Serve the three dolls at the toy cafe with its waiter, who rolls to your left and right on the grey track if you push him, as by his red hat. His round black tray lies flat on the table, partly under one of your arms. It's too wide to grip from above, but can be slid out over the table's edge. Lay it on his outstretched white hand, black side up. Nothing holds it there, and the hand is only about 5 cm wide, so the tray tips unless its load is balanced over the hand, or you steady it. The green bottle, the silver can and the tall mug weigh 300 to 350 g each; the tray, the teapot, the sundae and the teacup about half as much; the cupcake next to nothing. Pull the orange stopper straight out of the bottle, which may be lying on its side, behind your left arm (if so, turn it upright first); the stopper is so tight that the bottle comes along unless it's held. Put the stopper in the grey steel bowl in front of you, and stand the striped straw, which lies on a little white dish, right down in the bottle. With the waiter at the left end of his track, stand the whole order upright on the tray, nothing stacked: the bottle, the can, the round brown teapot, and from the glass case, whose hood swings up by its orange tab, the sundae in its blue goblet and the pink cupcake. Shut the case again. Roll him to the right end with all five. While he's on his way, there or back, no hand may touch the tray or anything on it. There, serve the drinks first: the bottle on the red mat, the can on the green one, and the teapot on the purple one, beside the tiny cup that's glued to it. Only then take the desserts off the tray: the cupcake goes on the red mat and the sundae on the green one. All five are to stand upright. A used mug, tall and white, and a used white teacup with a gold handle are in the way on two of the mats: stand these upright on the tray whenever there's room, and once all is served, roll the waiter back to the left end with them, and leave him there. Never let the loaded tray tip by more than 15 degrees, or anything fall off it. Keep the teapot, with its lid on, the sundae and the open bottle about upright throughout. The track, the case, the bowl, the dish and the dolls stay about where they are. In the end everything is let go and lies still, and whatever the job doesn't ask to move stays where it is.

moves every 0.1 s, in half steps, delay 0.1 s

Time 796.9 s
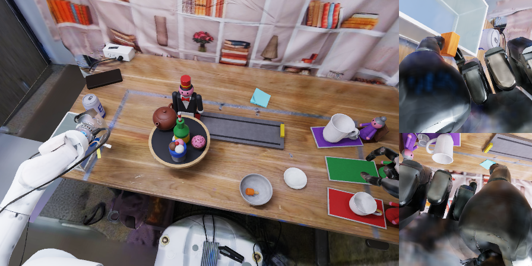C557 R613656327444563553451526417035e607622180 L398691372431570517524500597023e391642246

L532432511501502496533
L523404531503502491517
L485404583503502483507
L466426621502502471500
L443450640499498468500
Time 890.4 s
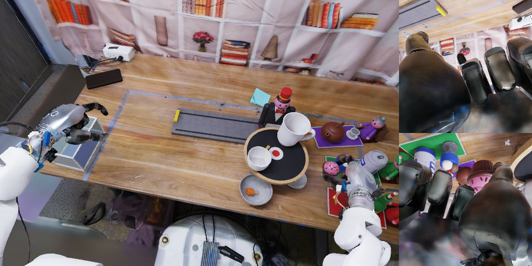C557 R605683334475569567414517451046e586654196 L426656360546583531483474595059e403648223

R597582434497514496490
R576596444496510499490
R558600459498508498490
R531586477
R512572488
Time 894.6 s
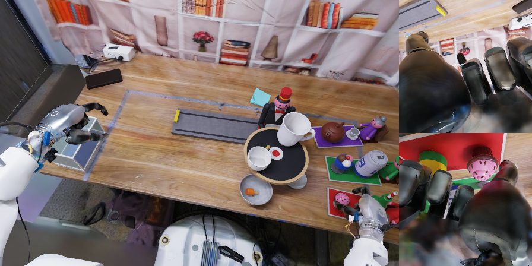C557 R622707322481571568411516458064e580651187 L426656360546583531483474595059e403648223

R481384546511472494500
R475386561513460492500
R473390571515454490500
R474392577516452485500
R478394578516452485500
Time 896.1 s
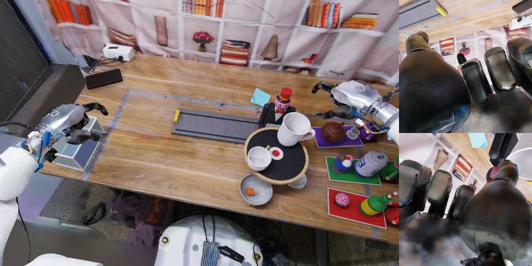C557 R592655382449580531515544411064e627626244 L426656360546583531483474595059e403648223

R456526568501478482500
R461516532502492498500
R481512507
R492510501
hold
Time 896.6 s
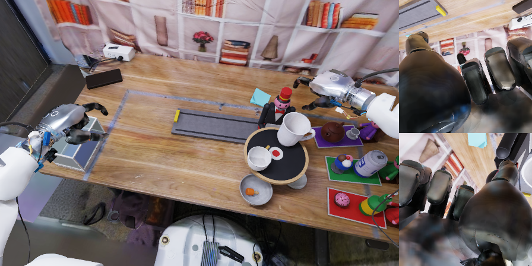C557 R584660393455586526531542415064e624627261 L426656360546583531483474595059e403648223

hold
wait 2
R488500502500500500460
R476500504500500500460
R468500503500500498463
R466502501500500498478
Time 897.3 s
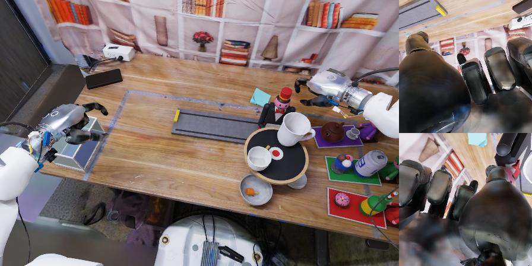C557 R582660394455586526531542415013e624628262 L426656360546583531483474595059e403648223

R464502502
R464502502
R458502503
R448500502
R426502504
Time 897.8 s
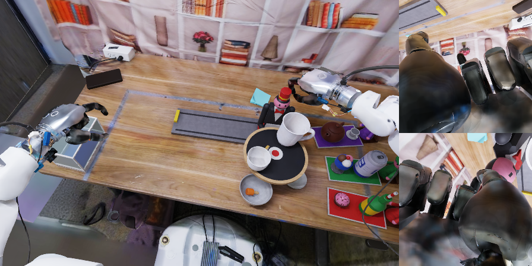C557 R577660395457586527529542414000e622630263 L426656360546583531483474595059e403648223

R413502503
R404502505500494502500
R399502504500494502500
R395502504
R397502504
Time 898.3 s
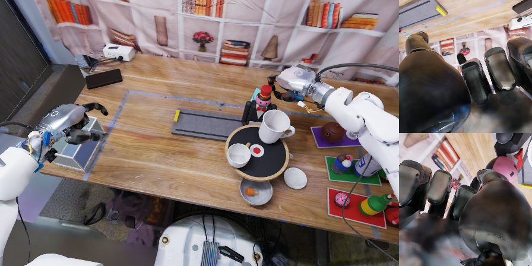C557 R559660399457586528529542414000e616636268 L426656360546583531483474595059e403648223

R397502504
R397502504
R397502504
R397502504
R399502502
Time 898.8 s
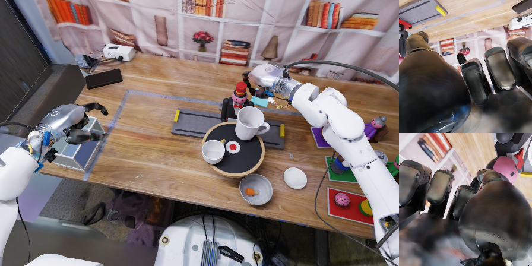C557 R538660402457586528529542414000e607641276 L426656360546583531483474595059e403648223

R399502502
R397502502
R397502502
R397502502
R399502502
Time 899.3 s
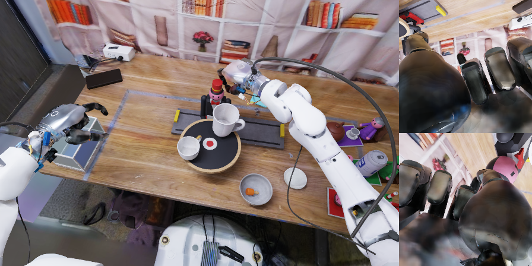C557 R518660406457586528529543414000e596645284 L426656360546583531483474595059e403648223

R407502500
R415502499
R427502497
R437502496
R446502494
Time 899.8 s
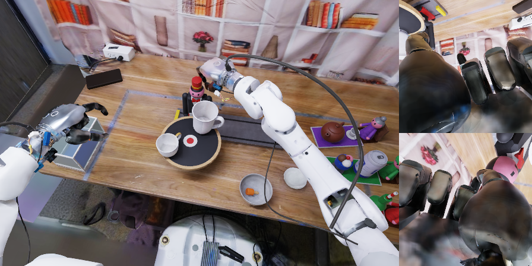C557 R503660408456586528529543414000e585645290 L426656360546583531483474595059e403648223

R452502493
R454502493
R456502493
R466502491
R478502489
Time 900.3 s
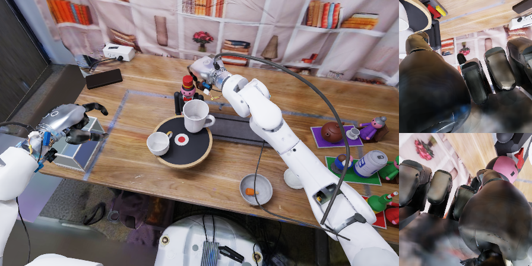C557 R494660410456586528529543414000e580645293 L426656360546583531483474595059e403648223

R482502489
R482502489
R482502489
R484502488
R484502488
R484502488
R484502488
R484502488
R484502488
R484502488
R484502488
R502496486500496500540
R522492482500496500540
R538468486500498500540
R551444492500500500524
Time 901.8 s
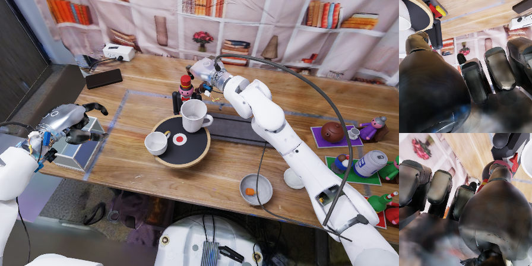C557 R495660407456586526532542415041e583645291 L426656360546583531483474595059e403648223

R574442482502502502511
R590452470
R597480461
R595494459
R578500468
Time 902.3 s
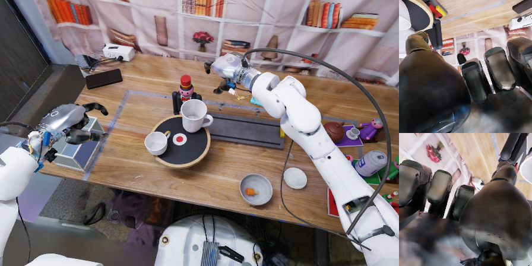C557 R513650399455585526531542415058e595644285 L426656360546583531483474595059e403648223

R563500476
R534498487
R516498498
R504496501
R504496501
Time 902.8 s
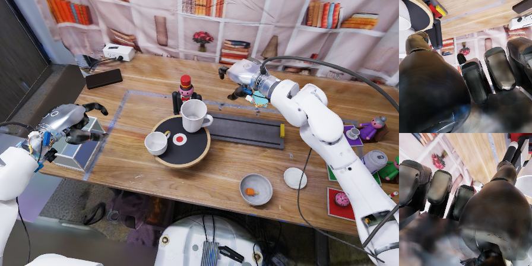C557 R522651395455586526531542415058e602645278 L426656360546583531483474595059e403648223

R504496501
R504496501
R504496501
R504498501
hold
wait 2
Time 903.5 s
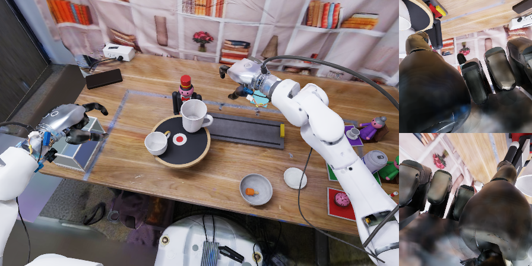C557 R522650395455586526531542415058e602644278 L426656360546583531483474595059e403648223

hold
hold
hold
hold
hold
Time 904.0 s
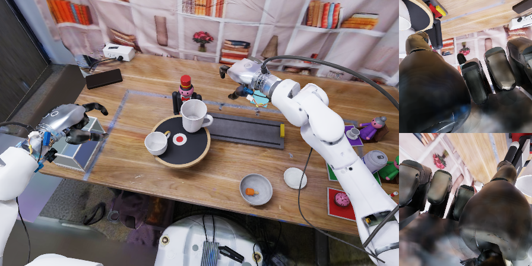C557 R522650395455586526531542415058e602644278 L426656360546583531483474595059e403648223

hold
hold
hold
hold
hold
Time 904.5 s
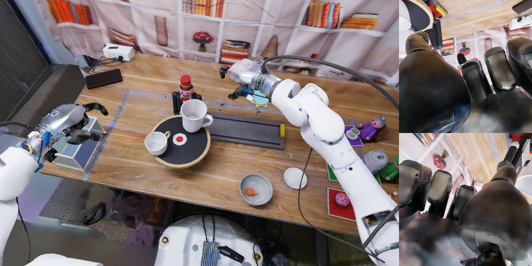C557 R522650395455586526531542415058e602644278 L426656360546583531483474595059e403648223

done
